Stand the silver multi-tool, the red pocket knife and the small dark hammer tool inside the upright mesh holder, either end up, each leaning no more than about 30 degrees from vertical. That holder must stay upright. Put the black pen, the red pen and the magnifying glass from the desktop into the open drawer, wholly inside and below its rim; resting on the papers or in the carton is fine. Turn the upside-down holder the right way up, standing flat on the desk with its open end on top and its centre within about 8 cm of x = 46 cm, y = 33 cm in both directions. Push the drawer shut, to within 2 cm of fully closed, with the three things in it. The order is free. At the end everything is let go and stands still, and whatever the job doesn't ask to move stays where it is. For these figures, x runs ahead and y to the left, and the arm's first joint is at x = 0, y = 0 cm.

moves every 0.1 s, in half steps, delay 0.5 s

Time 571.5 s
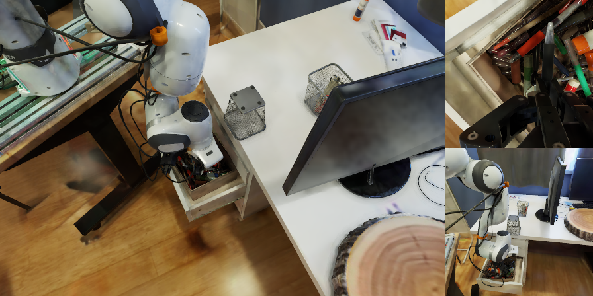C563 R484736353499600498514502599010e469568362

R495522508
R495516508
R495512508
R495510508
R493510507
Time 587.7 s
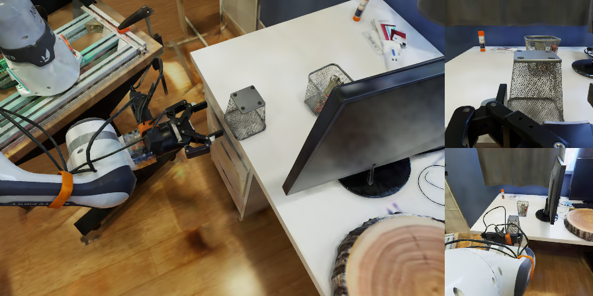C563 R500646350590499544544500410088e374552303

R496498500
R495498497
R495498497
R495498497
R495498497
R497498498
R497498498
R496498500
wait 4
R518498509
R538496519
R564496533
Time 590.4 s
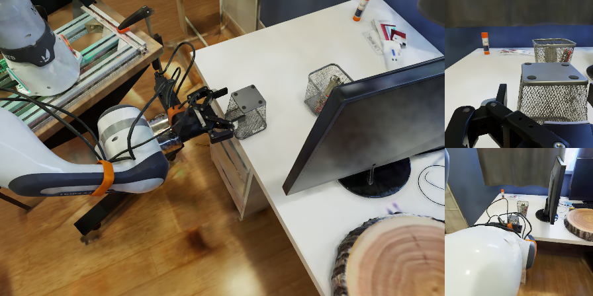C563 R514645360589501546546502411088e386555301

R532518506e531522500
R526516504
R521514504
R518512502
R516510501
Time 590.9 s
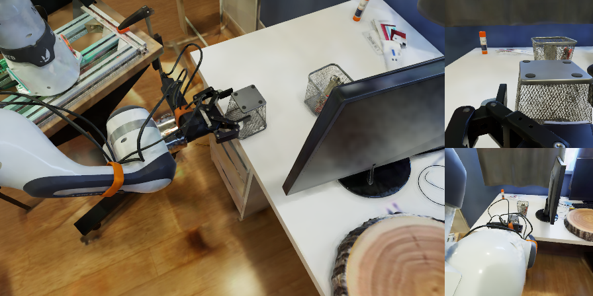C563 R518647361589500546546502411088e389559300

R514510500
R514510500
R516510501
R516510501
R516510501
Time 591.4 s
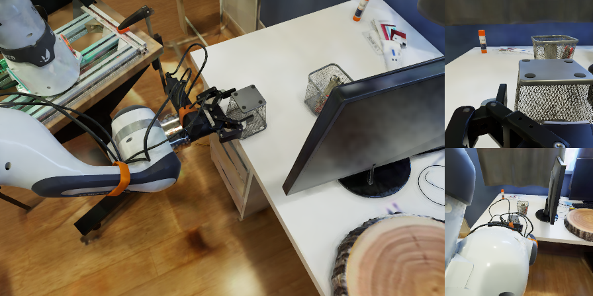C563 R519648362589501546546502411088e391559300

R515510502
R515510502
R513510501
R512510503
R511508502
R511508502
R511508502
R511508502
R511508502
R511508502
R508506503
R503506502
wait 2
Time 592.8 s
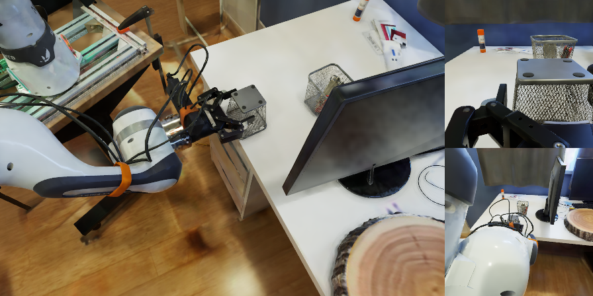C563 R520648361589501545545501411088e392560300

hold
hold
hold
hold
hold
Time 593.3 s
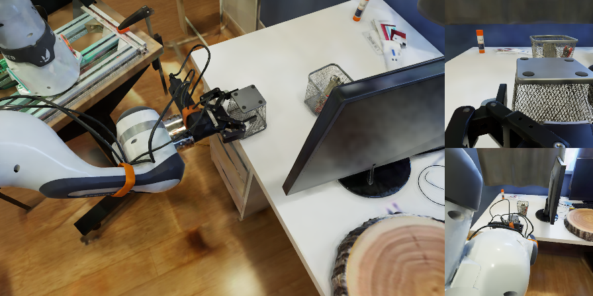C563 R521649362589500545545501411088e392562300

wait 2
R500498500500500500460
R500498500500500500460
R500498500500500500460
R500498500500500500460
R500498500500500500460
R500498500500500500460
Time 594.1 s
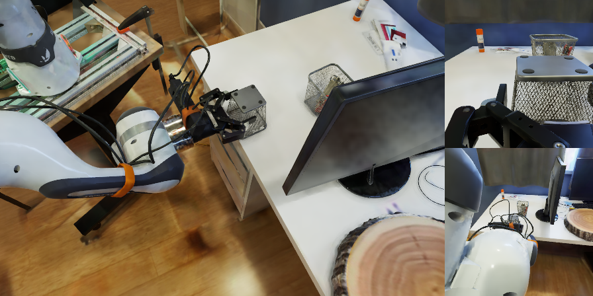C563 R521649362589500545545501411087e392562300

hold
hold
hold
hold
R508476503500508500490
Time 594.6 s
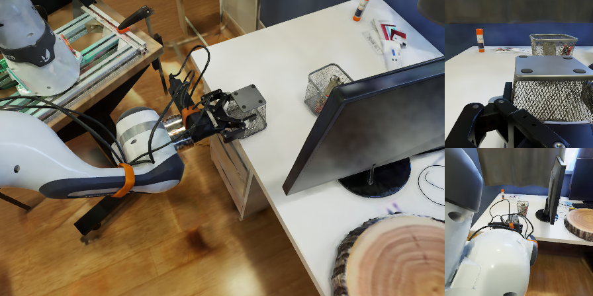C563 R521649362589500545545500411077e392562300

R516452505500518500490
R525440513500528500490
R528436520500536500490e474516500
R520448517501532498490e481516500
R512460515501526498490
R506472506527516503490
R503478499551508509490
R500478496589504516490e484506499
R499478494620504524490e483504501
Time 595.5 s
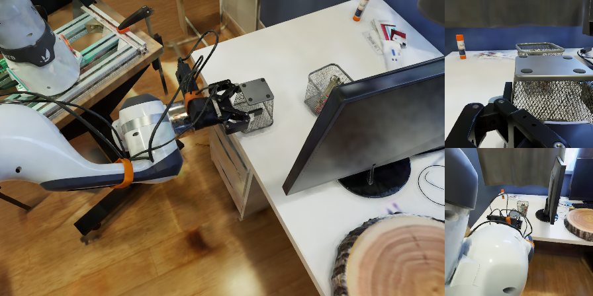C563 R526642363596502529529501404077e392562300

R499480494638502528490
R499480497644502530490
R498480499649502530490e481506500
R497482501649500530490e481506500
R497482501651500531490
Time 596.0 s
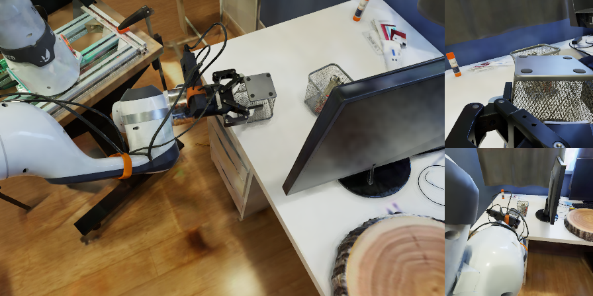C563 R527641364597502523521527406077e391565300

R496482502651500531490
R497482501651500531490e483504501
R497482501651500531490e484502499
R497484501651500531490
R496484502652498532490
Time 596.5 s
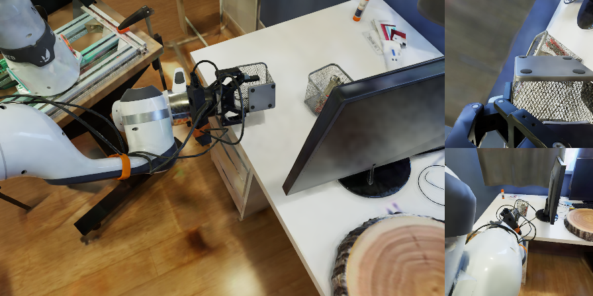C563 R528641364598501522507593463077e390566301

R497484501652498532490e486500500
R498482499651500531490e488498500
R498484499632498527490
R499484502615498523490
R499494502574498514490e508484498
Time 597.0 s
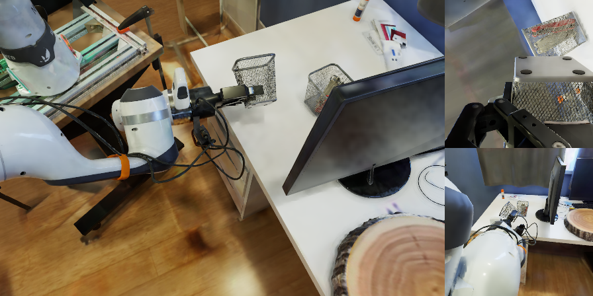C563 R527641364598501521488584553077e389567301

R498504499542498508490e517482499
R498534499521498501490
R498556499509496501490
R500556500506496499490e551494501
R503550502504496498490e554496501
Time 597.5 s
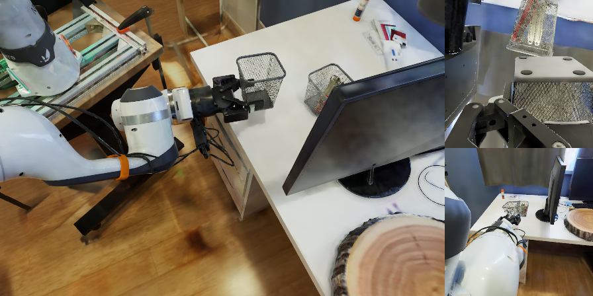C563 R527641364598501521479513597077e388568301

R506542506502494497490
R505534508500492496490
R504526505500492496490
R502522504503494495490e538490503
R501518503503494495490e538488503
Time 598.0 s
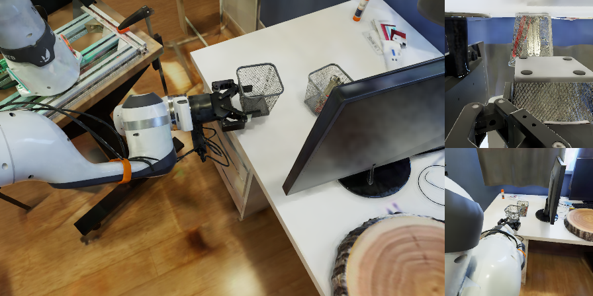C563 R526649363598502519481500598077e391569301

R500510507503494495490
R499506509502492497490
R498504506502492497490
R497506505502492497490e529482502
R496506507502492497490e531480503
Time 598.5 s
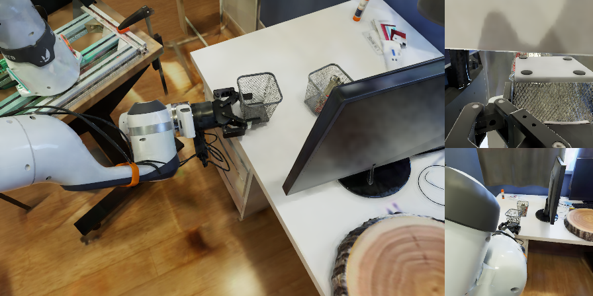C563 R527656363598502519481500598077e397571301

R496502510502492497490
R496496510502492497490
R497492508504492498490
R496492507504492498490
R496492507504492498490
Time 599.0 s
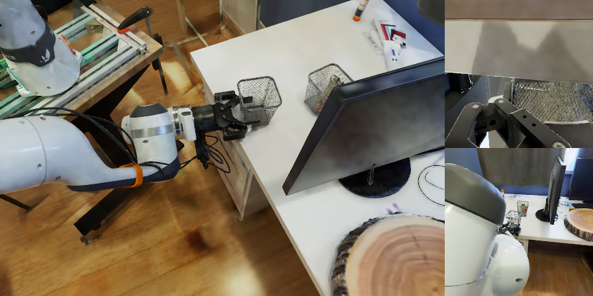C563 R528660363598501519481500598077e401571302

R496492507503492499490
R496492507501492498490
R495492508501492498490
R495492508502492497490
R495492508504492498490
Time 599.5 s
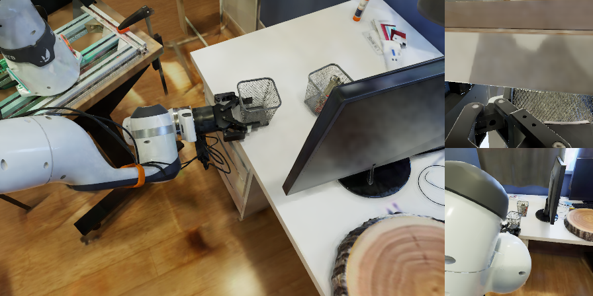C563 R528661363598501519481500598077e403570302

R495492508504492498490
R496492510504492498490
R496490510502492497490
R496490510502492497490
R496490510502492497490
R496492510501492498490
R496492510501492498490
R496492507501494498490
R496492507501494498490
R496494507503494499514
R496494507503494499511
R496494507503494499511
R496494507501494498506
R496494507
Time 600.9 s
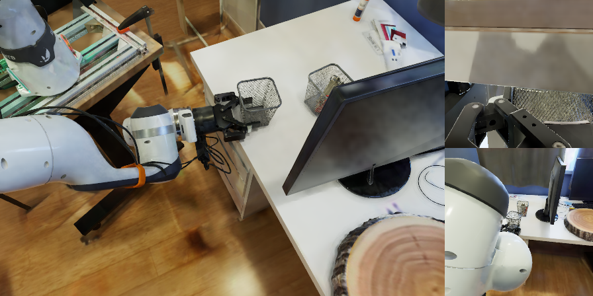C563 R528660363598501520480500598077e404570302

R496494507
R496494507
R495494508
R494496506
R495498504
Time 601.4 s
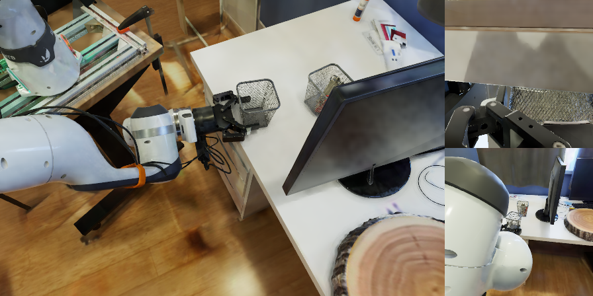C563 R528660363598501520480500598088e404569302

R495498504
R483498501
R471498498
R442498492
R420496485
R417492481
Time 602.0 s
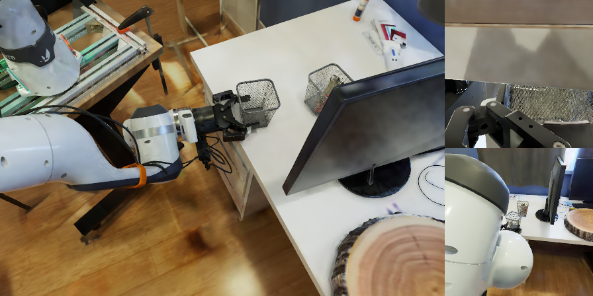C563 R528660364598500522478500598088e404569302

R418488479
R427484485
R437484491
R448484496
R457486497
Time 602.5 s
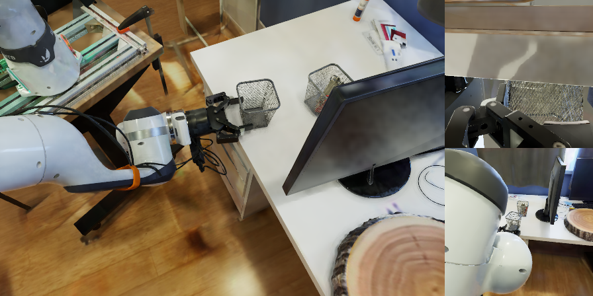C563 R522661363597501523477501597088e402567301

R465486499
R474486500
R476486501
R477486499
R474488500
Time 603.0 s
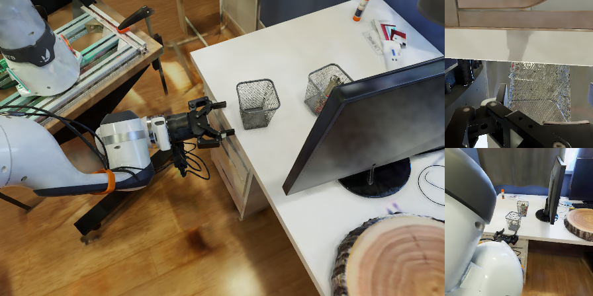C563 R510661359597501523477501597088e394563301

R472488496
R475488498
R482488498
R487488501
R491488504
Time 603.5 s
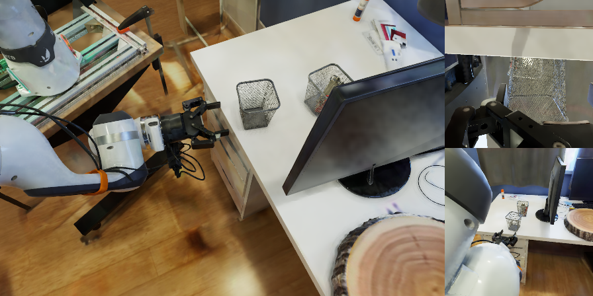C563 R507661359597501523477501597088e392561300

R491488504
R492488502
R492490502
R492490502
R492490502
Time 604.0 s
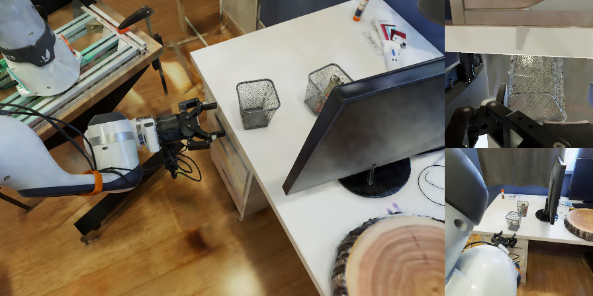C563 R504661358597501523477500597088e391560300

R492490502
R492490502
R492490502
R494492501
R497494501
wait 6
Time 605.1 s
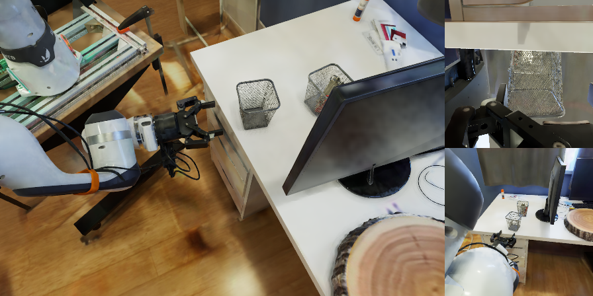C563 R503660358597500522478499597088e389560300

hold
hold
hold
hold
hold
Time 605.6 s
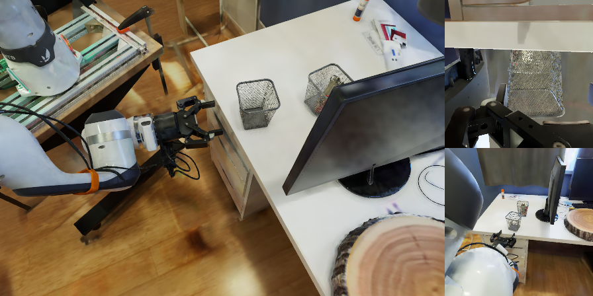C563 R503660359597500522478499597088e389560300

hold
hold
hold
hold
hold
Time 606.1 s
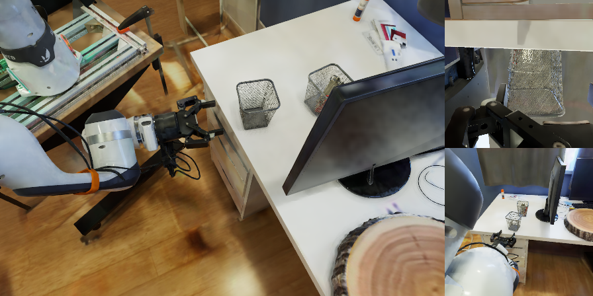C563 R503659359597500523477500597088e389560300

done
